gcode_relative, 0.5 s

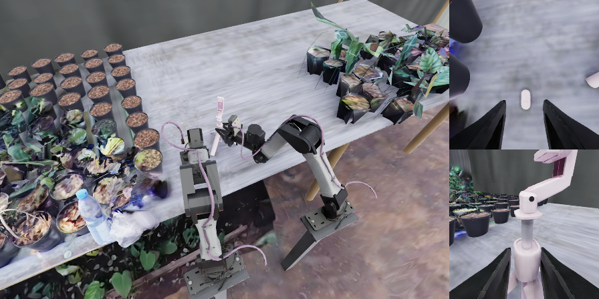R 520 -4 1018, 85 53 3, 53 -85 3, 33. L 449 172 971, 59 7 -80, -4 -99 -12, 41. Camera -168 285 1821, 56 -25 -79, -42 -91 0

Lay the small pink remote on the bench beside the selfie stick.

T1 G91 G1 X-20.1 Y-12.5 Z0.0 A0.3 B0.6 C0.0 S65.3
T2 G91 G1 X1.3 Y5.6 Z-42.9 A5.4 B-0.4 C0.6 S42.5
